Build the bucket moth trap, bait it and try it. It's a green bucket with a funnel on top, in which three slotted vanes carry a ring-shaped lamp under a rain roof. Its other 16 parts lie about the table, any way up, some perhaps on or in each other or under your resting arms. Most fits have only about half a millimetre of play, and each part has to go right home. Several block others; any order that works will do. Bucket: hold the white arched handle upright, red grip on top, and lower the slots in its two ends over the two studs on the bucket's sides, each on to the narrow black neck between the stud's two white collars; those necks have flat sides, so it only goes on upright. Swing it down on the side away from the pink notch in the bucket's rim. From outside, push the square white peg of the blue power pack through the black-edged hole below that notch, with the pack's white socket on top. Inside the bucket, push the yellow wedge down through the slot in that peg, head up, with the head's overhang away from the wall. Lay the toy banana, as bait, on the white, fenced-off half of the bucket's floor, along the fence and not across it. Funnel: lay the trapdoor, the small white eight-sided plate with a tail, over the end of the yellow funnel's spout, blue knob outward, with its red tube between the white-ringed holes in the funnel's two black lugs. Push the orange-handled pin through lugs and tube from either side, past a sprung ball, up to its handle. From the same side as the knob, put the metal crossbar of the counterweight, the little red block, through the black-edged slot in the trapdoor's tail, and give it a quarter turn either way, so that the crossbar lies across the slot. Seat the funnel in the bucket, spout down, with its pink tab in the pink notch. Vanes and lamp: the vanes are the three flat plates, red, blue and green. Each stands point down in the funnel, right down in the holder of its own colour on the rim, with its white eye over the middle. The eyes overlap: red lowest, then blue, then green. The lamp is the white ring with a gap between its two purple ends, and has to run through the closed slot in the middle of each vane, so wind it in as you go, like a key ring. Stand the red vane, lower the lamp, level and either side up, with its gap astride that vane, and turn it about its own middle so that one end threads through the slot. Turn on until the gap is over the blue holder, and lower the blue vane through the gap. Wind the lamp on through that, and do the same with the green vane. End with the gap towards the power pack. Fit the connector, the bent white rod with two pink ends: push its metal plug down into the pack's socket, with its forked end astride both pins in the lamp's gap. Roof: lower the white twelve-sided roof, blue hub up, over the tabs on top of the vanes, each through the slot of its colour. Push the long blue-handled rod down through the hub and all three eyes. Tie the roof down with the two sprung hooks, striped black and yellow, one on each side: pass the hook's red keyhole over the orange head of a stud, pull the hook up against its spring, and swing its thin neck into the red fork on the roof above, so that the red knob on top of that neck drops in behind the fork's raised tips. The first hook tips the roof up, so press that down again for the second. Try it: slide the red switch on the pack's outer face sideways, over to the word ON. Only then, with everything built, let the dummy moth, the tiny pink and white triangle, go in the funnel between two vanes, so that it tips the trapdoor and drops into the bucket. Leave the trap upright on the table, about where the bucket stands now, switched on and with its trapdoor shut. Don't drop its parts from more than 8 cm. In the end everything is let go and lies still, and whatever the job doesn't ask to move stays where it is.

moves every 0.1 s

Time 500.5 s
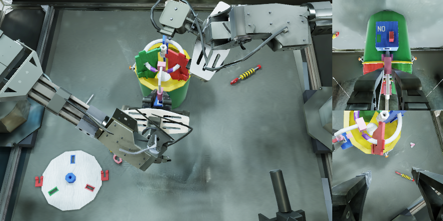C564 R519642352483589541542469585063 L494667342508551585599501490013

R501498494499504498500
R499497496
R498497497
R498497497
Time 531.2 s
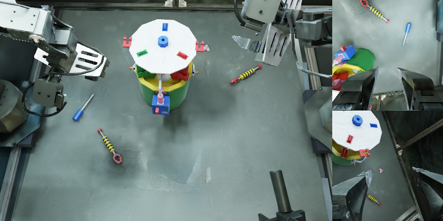C564 R536622360444558560529446579063 L454655347511598517594495465037

R515509509489495497500 L479532494507503500500
R520509514487495497500 L475538491508504500500
R513508510490497498500 L483528494506504500500
R512508508490497500500 L483529494506504500500
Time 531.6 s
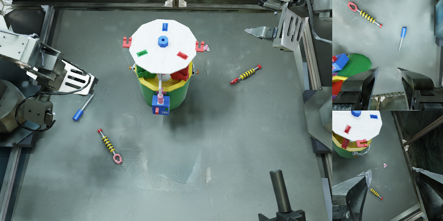C564 R543623364442565550524455586063 L447664344514596522592495462037

R514509506489494500500 L480533495507503500500
R518507511487495501500 L476539491508504500500
R512508509490498500500 L483528495506504501500
R510509507490498500500 L484529496506504501500
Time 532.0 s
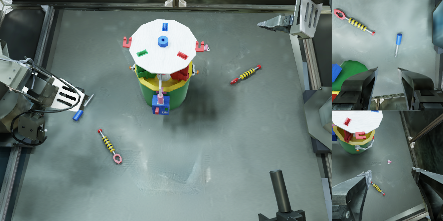C564 R549623367438569538518465592063 L441674342517594528591496460037

R511511506488495500500 L481534497507503501500
R515510511487496501500 L478540493508505501500
R509509509490499501500 L483530497507505501500
R510511507488497500500 L486528500506504501500
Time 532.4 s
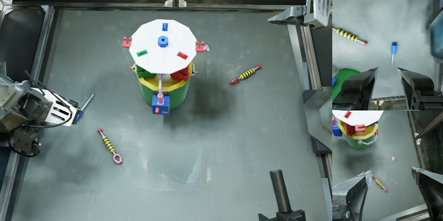C564 R555624370436572528513474596063 L436683339519592533590497457037

R511513506487494499500 L486529503506503501500
R514513512486497499500 L486529502506504502500
R509511509488499500500 L489523502505504502500
R505509506489498501500 L492519505504502502500
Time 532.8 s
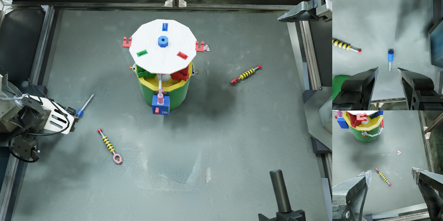C564 R561627373436575517508485598063 L433690339520591536589498455037

R504508506490497501500 L494517507503501502500
R505508507491498500500 L495516508503501502500
R504506507492498501500 L496514508503501502500
R502505506493498501500 L496512509503501502500
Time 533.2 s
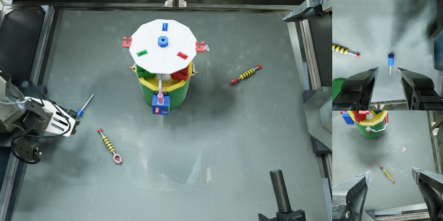C564 R564629374437577509505492600063 L433694339521591536588498453037

R502504506493499501500 L495512510503500502500
R502503507493499501500 L495512509502499502500
R501503506494498501500 L495511508
R499502505495499501500 L494509508503500502500
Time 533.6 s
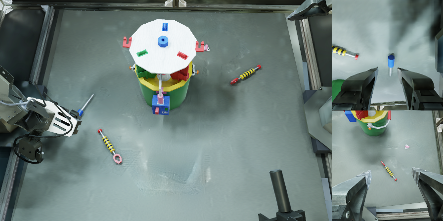C564 R566630376437578504503497600063 L434696340521591536589498454037

R497501503497500502500 L493508508503500502500
R496501502498500502500 L493506508503500502500
R496500503 L493506507503500502500
R496501503 L494505506502500502500
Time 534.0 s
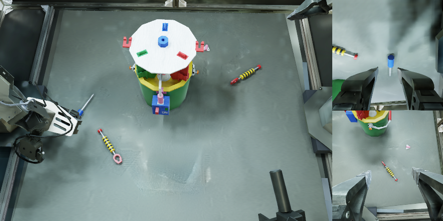C564 R566630376436577503503499600063 L433696340521591536589498454037

R497502503 L493506507503501503500
R498501501 L495505504
L497503503
hold
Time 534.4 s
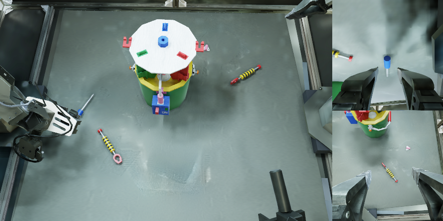C564 R565630376436576503503499600063 L432697342520590538589500454037

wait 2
L501506503
L502511504
L503512506
L503508504
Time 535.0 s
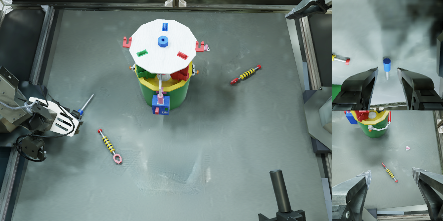C564 R565630376436576503503499600063 L433700343520590538588501453037

L501507504
L500507504
L502507504
L501507504
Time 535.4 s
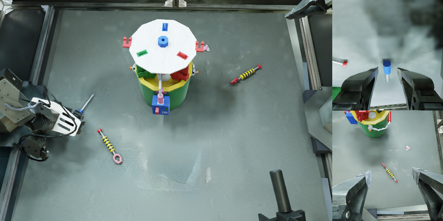C564 R565630376436576503503499600063 L433703344520590538588501453037

L501506503
L501506504
L501504502
L500502502
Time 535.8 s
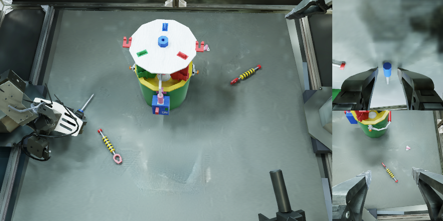C564 R565630376436576503503499600063 L434704344520590538588501453037

hold
hold
hold
L499500501499499499462
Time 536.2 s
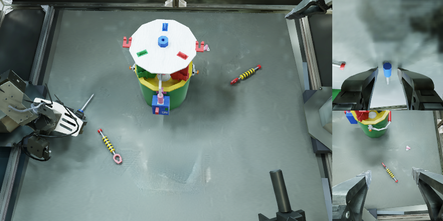C564 R565630376436577503503499600063 L434705345520590538588501453037

L499500501499499500462
L499500501500499500477
L499499501500499500486
L500499501500500500487
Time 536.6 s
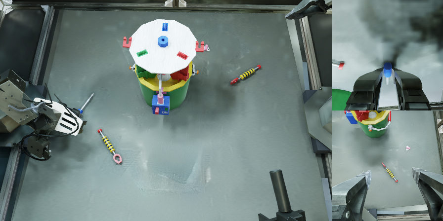C564 R565630376436577503503499600063 L434705345519590538589500454014

L501499500500500500486
L501499500
hold
hold
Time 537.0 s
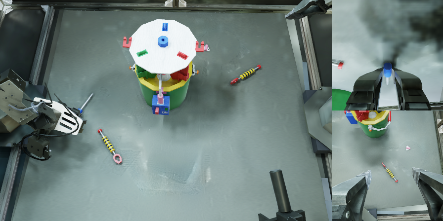C564 R565630376436576503503499600063 L433705345519590538589501454014

hold
L501486499
L502472499499500499490
L508463500496497499490
L513460500493495498490
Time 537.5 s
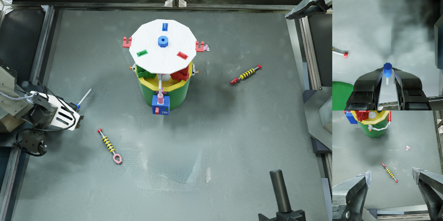C564 R565630376436576503503499600063 L434696346518591537589501454014

L515459503492494499490
L516459502491494499490
L517458502490493499490
L518457502489493498490
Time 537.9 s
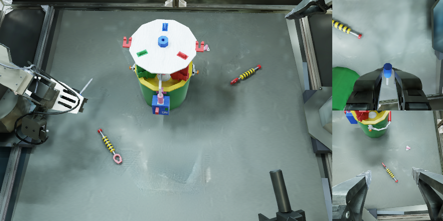C564 R565630376436577503503499600063 L438683347516595528591497459014

L515470501492495498490
L515470501491495498490
L517466501490496499490
L519458503489494498490
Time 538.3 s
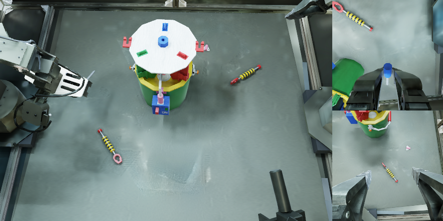C564 R565630376436577503503499600063 L442672348514597518593493464014

L515469502492495498490
L515469501492495498490
L518465501490495498490
L521459503488494498490
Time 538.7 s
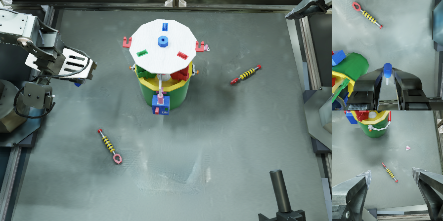C564 R565630376436577503503499600063 L446662348513599509595490470014

L515471503492496498490
L516470502492496499490
L518465501490495499490
L521459504488494499490
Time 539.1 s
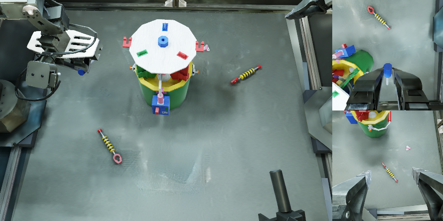C564 R565630376436577503503499600063 L451652349513599498596487477014

L516470503492495498490
L517469503491495498490
L520465501489494498490
L521462503488493498490
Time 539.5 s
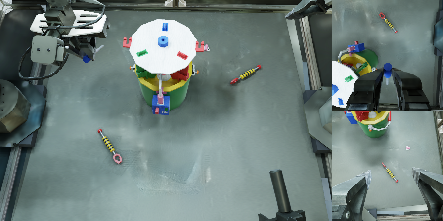C564 R565630376436577503503499600063 L456641350513598488598485485014

L524462504486493498490
L526461505484492498490
L522468504487494498490
L524468505486493498490
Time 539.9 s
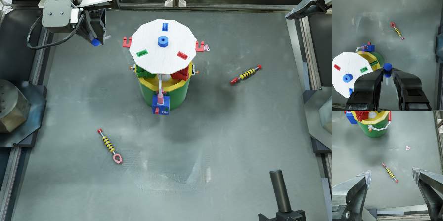C564 R565630376436577503503499600063 L463631352514595473599484496014

L527467505483491498490
L531468509481490498490
L531471510480490498490
L531477510480491498490
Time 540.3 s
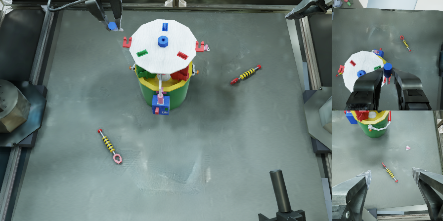C564 R565630376436577503503499600063 L473623355518587454598486511014

L531481509480491497490
R485499499503502499500 L530486509480491497490
R470498499507504498500 L530488508480491497490
R472498497506501498500 L520489505487494497490
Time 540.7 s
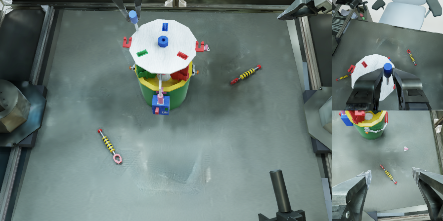C564 R560631376438578507507496600063 L483621359523574437596491525014

R469495498508501499500 L517490504489495497490
R466493502509505499500 L517489502489495497490
R457492499511504498500 L519491504488493498490
R469493499509501499500 L513490504492495497490
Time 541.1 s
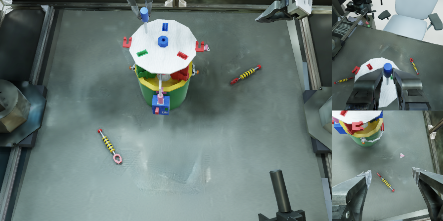C564 R549631375441579516511488599063 L488621360527566430595496532014

R469493501509502499500 L514490503492495497490
R466492503510504499500 L516489503490495497490
R457491498511503499500 L520490505488494497490
R468491498509501500500 L514489504492495496490
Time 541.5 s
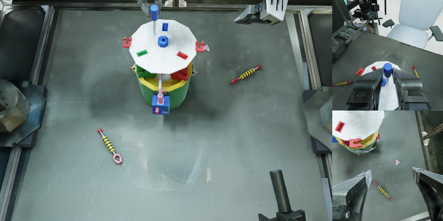C564 R537631376445579526515479597063 L493621362531557424593500538014

R468491499509502500500 L510491503494496496490
R467490502510504500500 L508493501495497497490
R465489498510503500500 L508496502495497498490
R469489498509502500500 L507496501496497498490
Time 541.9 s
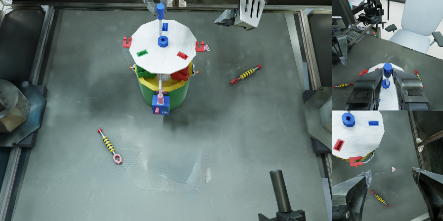C564 R527630376448578535518470594063 L496621362534553422591501541014

R481490500506501501500 L504494500497498498490
R484488500505501501500 L502495499
R485489500505502502500 L500496499
R484489498505502502500 L500496499
